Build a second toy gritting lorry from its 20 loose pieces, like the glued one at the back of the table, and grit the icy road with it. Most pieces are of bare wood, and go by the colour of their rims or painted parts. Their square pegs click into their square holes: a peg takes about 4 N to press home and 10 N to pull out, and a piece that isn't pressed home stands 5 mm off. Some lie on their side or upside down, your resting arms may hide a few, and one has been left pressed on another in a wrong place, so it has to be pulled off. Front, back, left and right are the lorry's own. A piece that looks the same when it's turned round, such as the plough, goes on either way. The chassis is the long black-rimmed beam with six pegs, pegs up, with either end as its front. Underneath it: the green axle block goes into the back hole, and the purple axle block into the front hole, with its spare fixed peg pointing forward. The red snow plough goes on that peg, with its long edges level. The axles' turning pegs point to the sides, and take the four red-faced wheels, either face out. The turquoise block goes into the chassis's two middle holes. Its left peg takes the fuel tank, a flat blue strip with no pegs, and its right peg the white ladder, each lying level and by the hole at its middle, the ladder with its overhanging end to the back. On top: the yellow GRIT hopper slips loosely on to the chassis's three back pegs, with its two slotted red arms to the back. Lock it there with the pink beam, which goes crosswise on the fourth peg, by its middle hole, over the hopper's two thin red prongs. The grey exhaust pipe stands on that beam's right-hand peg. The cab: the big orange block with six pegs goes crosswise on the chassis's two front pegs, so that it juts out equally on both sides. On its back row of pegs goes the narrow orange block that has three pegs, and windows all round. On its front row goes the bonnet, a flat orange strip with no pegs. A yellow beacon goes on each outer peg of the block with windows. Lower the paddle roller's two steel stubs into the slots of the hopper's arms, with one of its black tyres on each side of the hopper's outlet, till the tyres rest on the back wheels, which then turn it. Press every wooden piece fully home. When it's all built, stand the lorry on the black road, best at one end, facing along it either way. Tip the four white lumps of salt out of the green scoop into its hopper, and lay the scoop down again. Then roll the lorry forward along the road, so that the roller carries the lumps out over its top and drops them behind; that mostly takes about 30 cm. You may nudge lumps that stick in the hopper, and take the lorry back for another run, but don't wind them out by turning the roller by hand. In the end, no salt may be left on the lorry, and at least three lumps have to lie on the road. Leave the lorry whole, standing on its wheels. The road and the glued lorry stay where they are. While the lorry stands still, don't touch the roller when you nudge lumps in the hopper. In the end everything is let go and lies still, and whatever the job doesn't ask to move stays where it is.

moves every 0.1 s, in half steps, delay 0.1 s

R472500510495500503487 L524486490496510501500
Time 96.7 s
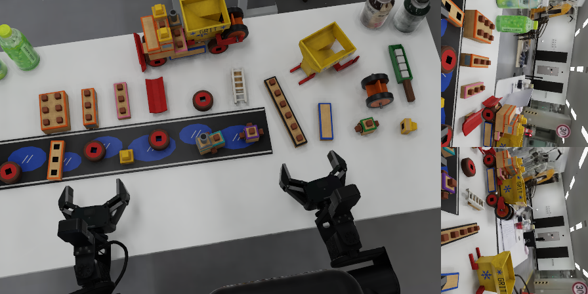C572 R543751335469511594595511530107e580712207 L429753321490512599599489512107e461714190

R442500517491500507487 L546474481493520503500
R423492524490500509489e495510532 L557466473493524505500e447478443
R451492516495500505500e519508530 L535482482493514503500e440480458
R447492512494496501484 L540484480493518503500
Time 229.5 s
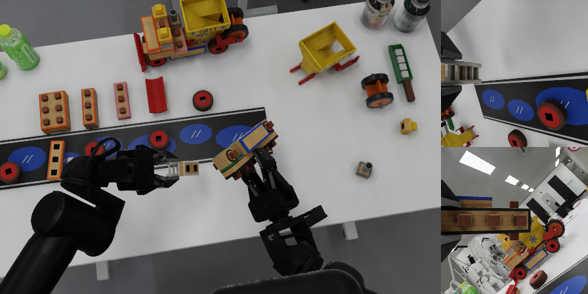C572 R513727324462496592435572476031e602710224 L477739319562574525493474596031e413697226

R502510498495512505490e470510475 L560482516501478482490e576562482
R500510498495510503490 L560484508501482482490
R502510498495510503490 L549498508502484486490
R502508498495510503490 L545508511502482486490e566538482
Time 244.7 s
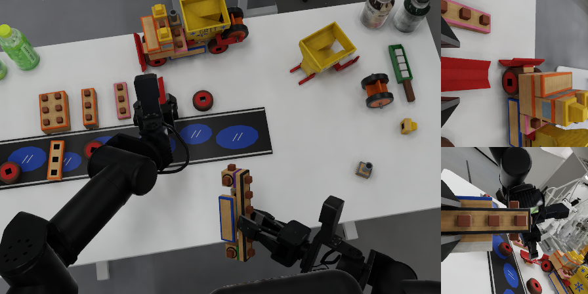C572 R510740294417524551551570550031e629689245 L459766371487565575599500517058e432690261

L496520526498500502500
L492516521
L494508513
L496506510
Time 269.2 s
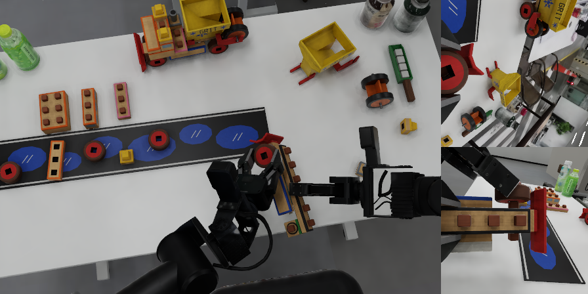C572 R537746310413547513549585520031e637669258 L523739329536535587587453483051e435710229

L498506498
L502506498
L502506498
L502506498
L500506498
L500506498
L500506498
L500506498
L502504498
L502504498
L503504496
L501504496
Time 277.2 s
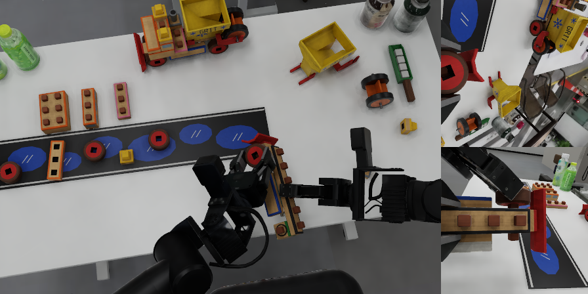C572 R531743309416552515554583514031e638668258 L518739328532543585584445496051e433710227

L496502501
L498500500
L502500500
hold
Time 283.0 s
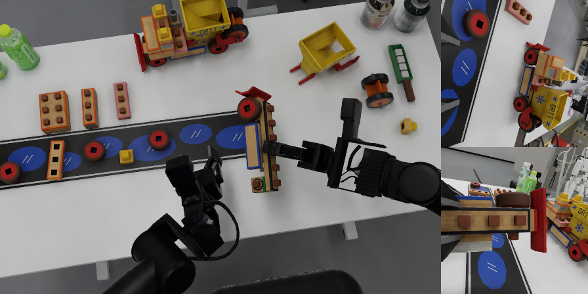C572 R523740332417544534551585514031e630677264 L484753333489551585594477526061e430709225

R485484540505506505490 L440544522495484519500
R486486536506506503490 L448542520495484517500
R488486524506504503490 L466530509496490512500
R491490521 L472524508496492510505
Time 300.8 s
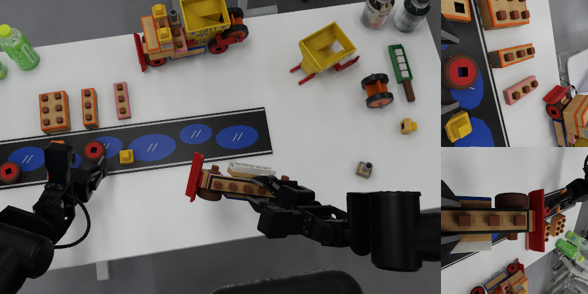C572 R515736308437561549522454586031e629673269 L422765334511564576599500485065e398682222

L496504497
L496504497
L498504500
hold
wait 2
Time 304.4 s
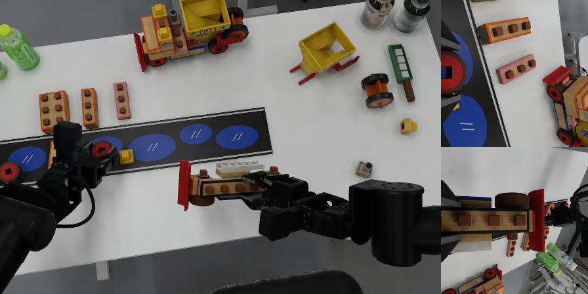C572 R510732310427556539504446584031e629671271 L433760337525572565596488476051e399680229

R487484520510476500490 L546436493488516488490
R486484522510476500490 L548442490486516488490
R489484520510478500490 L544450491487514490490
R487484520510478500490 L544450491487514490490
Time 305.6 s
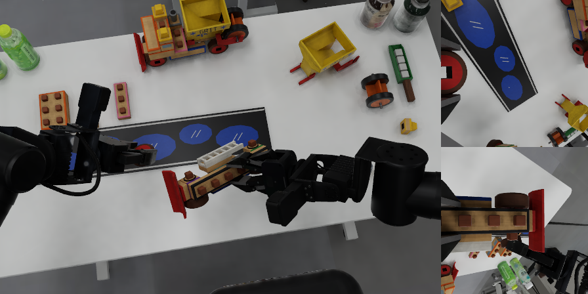C572 R504727315417552521479436574031e627667276 L463733327561576523577452457051e401673245

L544456493487514490490
L551452488484516487490
L546456489486514488490
L542458491487512490490
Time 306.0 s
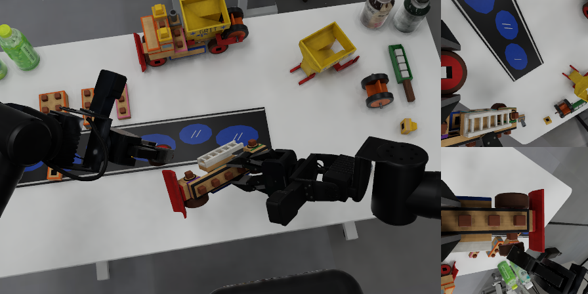C572 R504727315417552521478436574031e627667276 L472724324568572508568441455051e404670253

L540462488487512490490e514470537
L538466492489512490490e511466534
L523474496491510494490
L515484496494506497490
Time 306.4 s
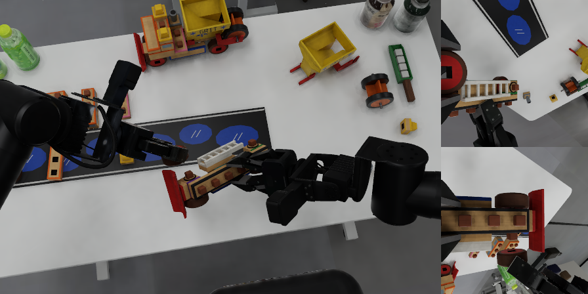C572 R504727315417552521478436574031e627667276 L479717321573568496560433456051e407666258

L513494494498504498490
L514500486496504497490e493482503
L515500484e493480503
L506502487498502502490
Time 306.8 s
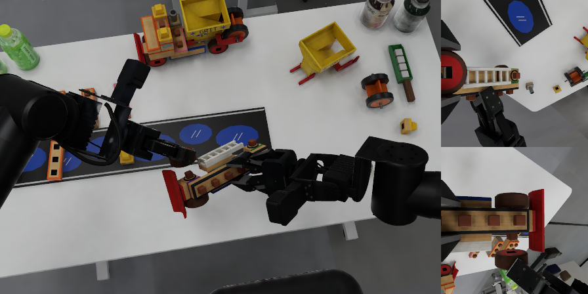C572 R504727315417552521478436574031e627667276 L482717319575566493557431456051e408664260

L508500489498502500490
L510500489496504497490
L508500491e496484501
L503504494e492482499
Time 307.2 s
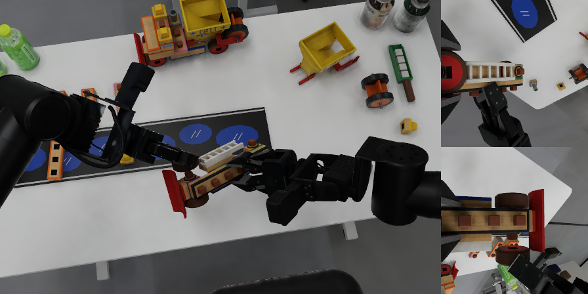C572 R504727315417552521478436574031e627667276 L484716317575565491556429456051e407663260

L497506493
L499504494
hold
hold
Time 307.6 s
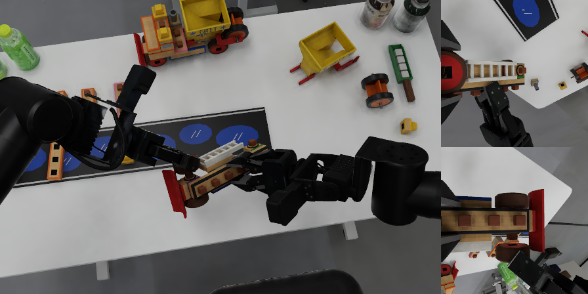C572 R504727315417552521478436574031e627667276 L484717317575565490556429456051e406661260

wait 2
L500500500502502498490
L500500500503504494490
L500500500503504494490
L500502500503506494490
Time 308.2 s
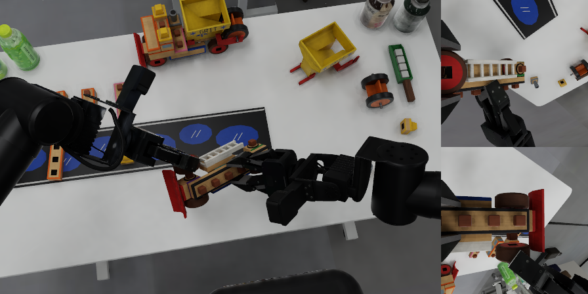C572 R504727315417552521478436574031e627667276 L484717317577563490553429454051e406661260

L502500498501506492490
L502500498501506492490
L500502500503506494490e498490502
L500502500503506494490e498490502
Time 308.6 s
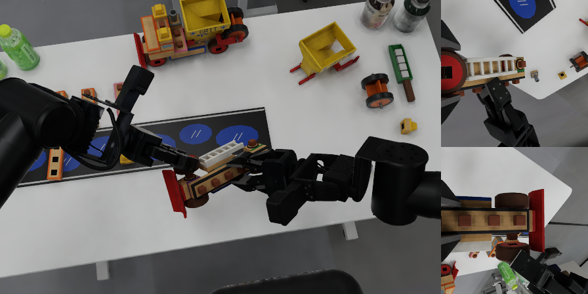C572 R504727315417552521478436574031e627667276 L485717316580559487547426451051e406661260

L498500502503506494490
L500498502503506494490
hold
hold
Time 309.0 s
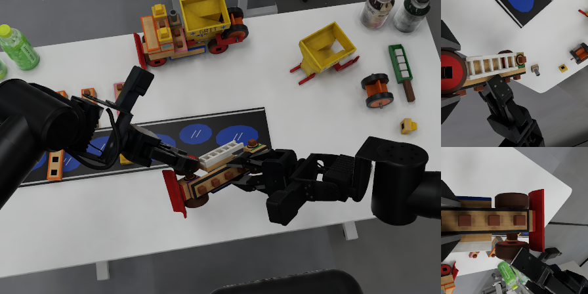C572 R504727315417552521478436574031e627667276 L484717316581557485543426448051e406661260

hold
hold
hold
hold
hold
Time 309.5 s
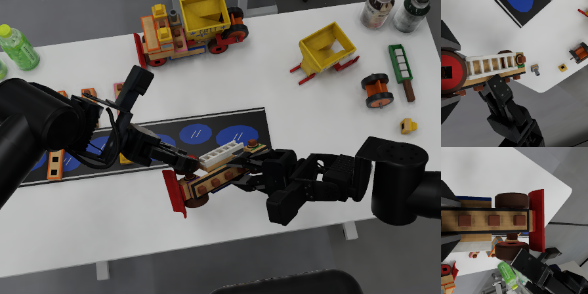C572 R504727315417552521478436574031e627667276 L484717316581557485543426448051e406661260

L500500498
L501502496502502498490
L501504494
L499506492
L501506492
L501508492
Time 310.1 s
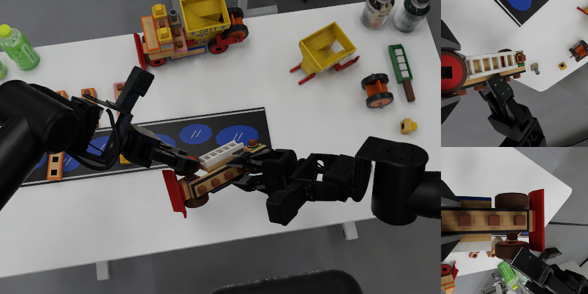C572 R504727315417552521478436574031e627667276 L485718316581556485542426447051e406661259

L499506494
L495504495
L499502494
L503500492
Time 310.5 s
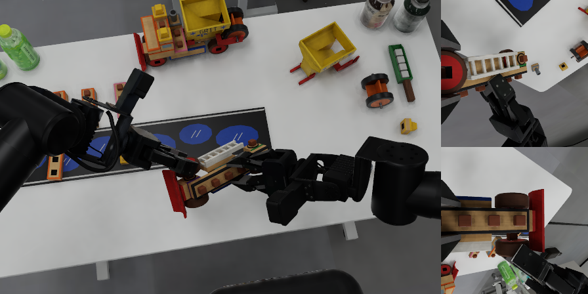C572 R504727315417552521478436574031e627667276 L484718315581556485542426447051e405661259

L505502495
L506504499
L502506500
L498506500
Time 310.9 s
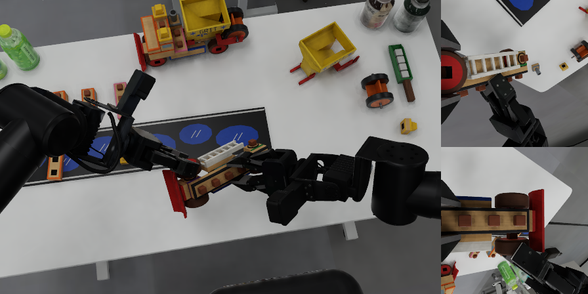C572 R504727315417552521478436574031e627667276 L485719315581557485542426447051e405661259

L498504498
L499502494
L499502494
L499502496
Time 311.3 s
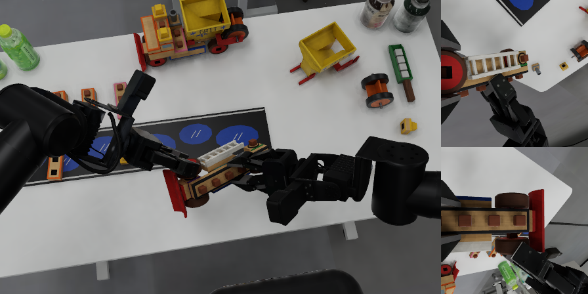C572 R504727315417552521478436574031e627667276 L485719315581556485541426447051e405662259

hold
hold
L501504494
L502508490
L502512486
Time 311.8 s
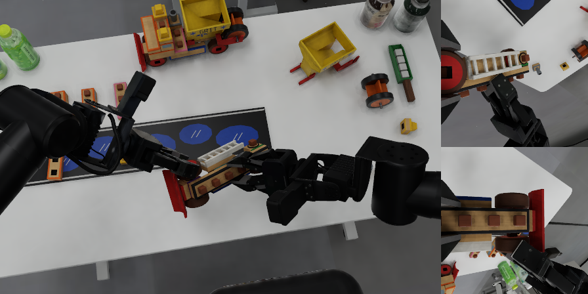C572 R504727315417552521478436574031e627667276 L485719314581556486542426447051e405662258

L503518480496500501490
L504520476
L502520476
R497496504 L501514482
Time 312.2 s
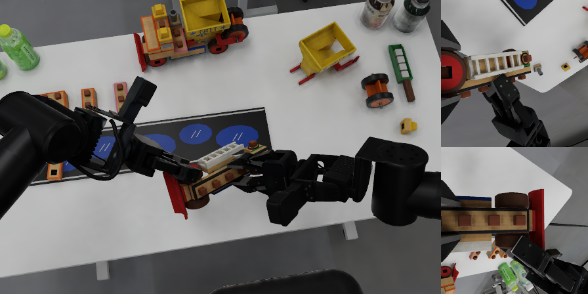C572 R504728315417553520478437574031e627667276 L485721313582556486542426447051e404663257

R497494506 L503512484
R499494506 L501504494
R499494506 L500496502
R499494506 L498490510500502500490
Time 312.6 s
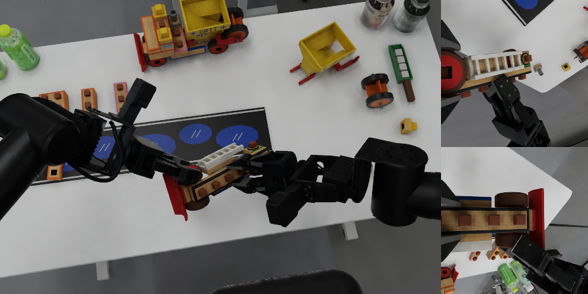C572 R504727315417552520478437574031e627667276 L485721313581556485542426448051e404663257

R499496504 L498488514
L499492508
R501504496 L499498504
R501506496
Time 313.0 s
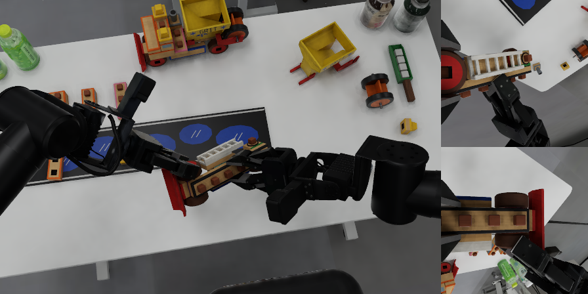C572 R504726316417552521479436574031e627667276 L485719314581556485541426447051e405662258

R501506496
R501504496
R501504496
R501504496
R500502498
R500502498
hold
L500500500500500500514
L498500500500500500511
L496498501500500500509
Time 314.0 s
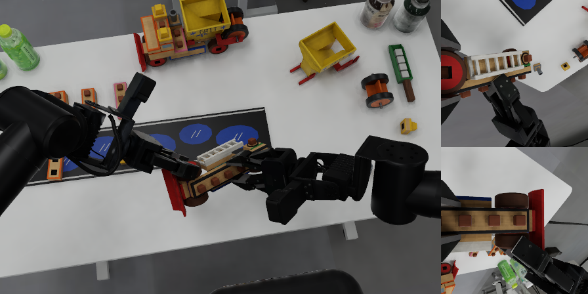C572 R504727315417553520478437574031e626667276 L485719314581556485542426447060e405662258

R499496504 L492496499
R474494488500490500490 L475486502
R448494469498480498490 L459478503
R437492463498474500490 L454474507
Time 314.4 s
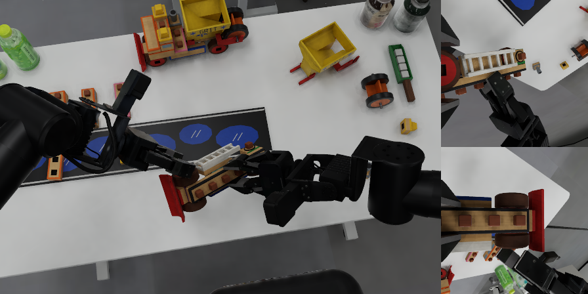C572 R499727311417554514472438573031e624669278 L481716315582556485541426447061e404660258

R439494464498474500490 L448486506499496504500
R441496466498474498490 L442496507501494506500
R439494464498474498490 L439502504501494508500
R441492466498476498490 L437516504502492512500
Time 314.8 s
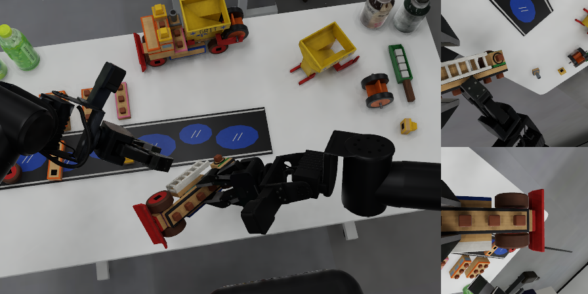C572 R488727304416555498460440569031e616671284 L472714317580558487544428447061e401657255

R442494468498476498490 L435530503504490515500
R443494466498476498490e444520523 L433538501503490517500
R462496482498486498490e464516510 L456528497500494510500
R485496495 L458528495500492510500
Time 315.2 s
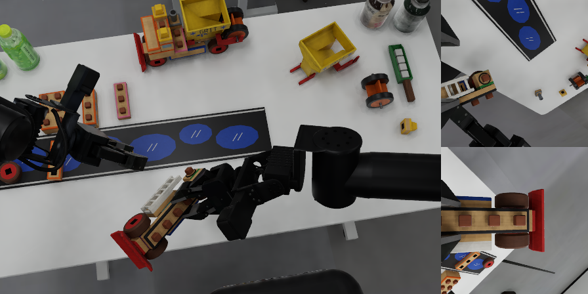C572 R477726297419556484447442562031e606674290 L459718318575566494554434448061e398655251

R499498504 L445536499502490512500
L434540497502490514500
R499498504 L456530495500494510500
R499498504 L454530496500492510500e493512483
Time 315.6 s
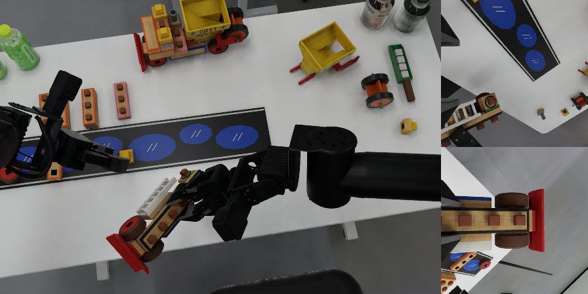C572 R476726296419556483447442562031e604674290 L449724319569572500563440450061e396655248

R499498504 L443536499502490514500e491514478
L433540499504488515500
L458528497501492508500
L456528497500492510500
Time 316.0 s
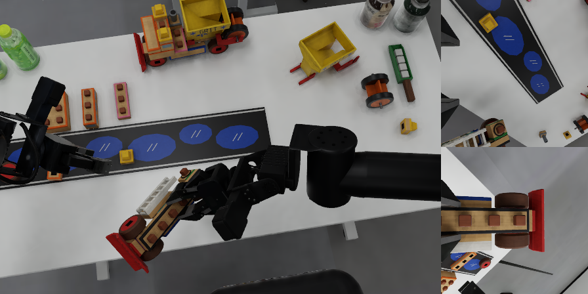C572 R476726297419556483447442562031e604674290 L438730320562578507571447453061e394657244

L443536499502490514500
L432542497501488516500
L454530495500492510500
L456528495500492510500
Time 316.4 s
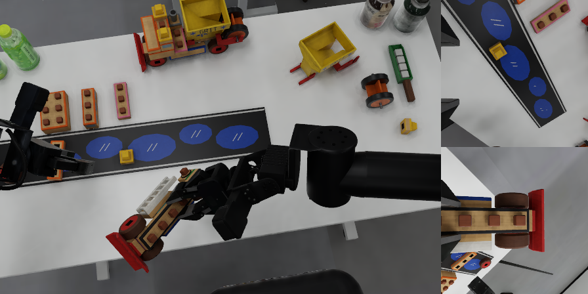C572 R476726297419556483447442562031e604674290 L427736321554583513579456457061e393657242

L443536499502490512500
L432542497504490515500
L455530493500494510500
L457530493500492510500
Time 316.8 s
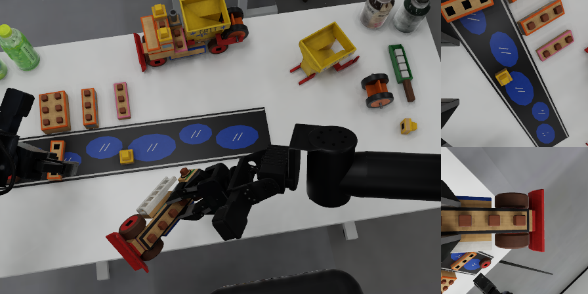C572 R476726297419556483447442562031e604674290 L416741322546587518584464460061e393658240

L443536499502490514500
L432542497501488516500
L456528495500492510500
L457530493501492508500
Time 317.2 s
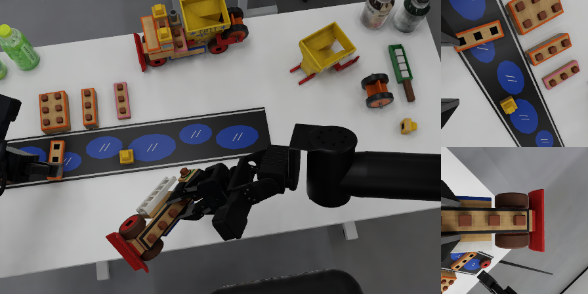C572 R476726297419556483447442562031e604674290 L405747323536590523590473465061e393659239

L444536497502490512500
L432542495501488516500
L458530495500494510500
L460530495501494508500
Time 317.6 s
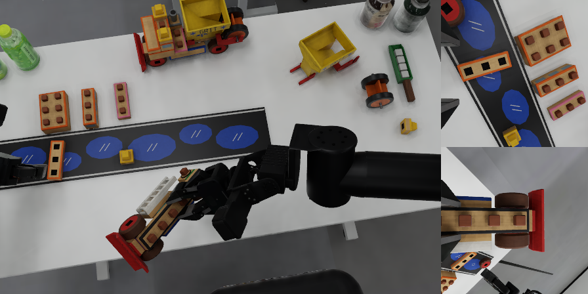C572 R476726297419556483447442562031e604674290 L394752324526592528594482471061e393661239

L448536497502490512500e506524499
L438540494502488514500e508526499
L463532494501492508500
L466526494501494508505
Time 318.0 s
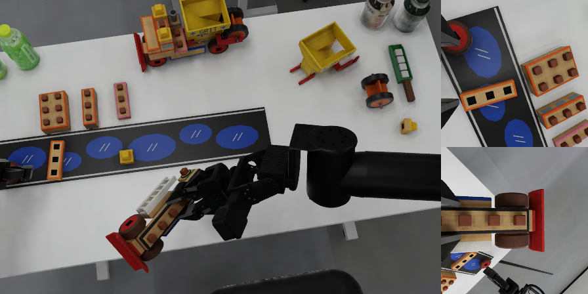C572 R476726297419556483447442562031e604674290 L385757324518593531597490476061e394664239

L468524499501494508505
L468522495499496508500
L476520496499496506500
L483518495
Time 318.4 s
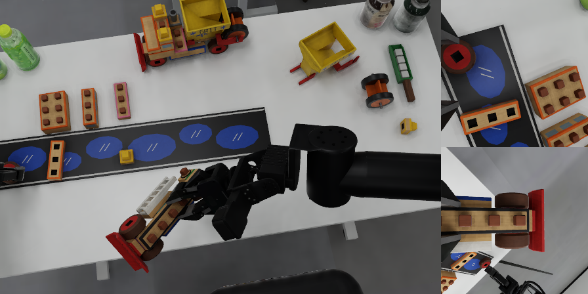C572 R476726297419556483447442562031e604674290 L377761325511594533598496480066e395666240

L487516494499498504500
L487514494
L489512494499498504500
L489512494
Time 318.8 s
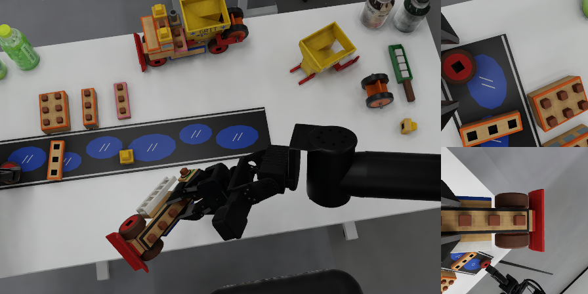C572 R476726297419556483447442562031e604674290 L375762325508594534598498481066e396666240

L488514496500498502500
L493510495
L499508494
L501506494
